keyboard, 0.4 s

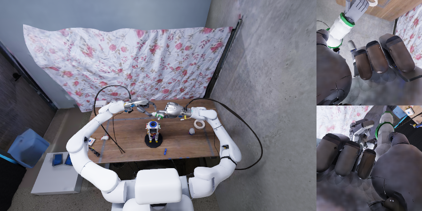R 19 802 601, -72 63 29, 60 78 -20, 28, tips -45 -137 236, -46 -176 240, -20 -140 138, -1 -142 133, 16 -149 128. L -34 822 633, 59 76 -28, 53 -10 84, 42, tips -88 136 214, -88 192 219, -43 152 124, -25 150 119, -8 162 111. Camera 1284, 1 76 65, 100 -1 0

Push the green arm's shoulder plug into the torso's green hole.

R> x28 L> a7 r13 w3 z3
